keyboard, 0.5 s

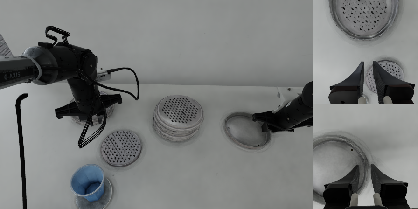R 381 473 368, 3 95 31, 100 0 -10, 25. L -166 419 344, -6 99 14, 92 0 39, 16. Camera 496, 2 71 70, 100 -3 0

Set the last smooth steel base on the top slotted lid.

R> d2 r1 x3
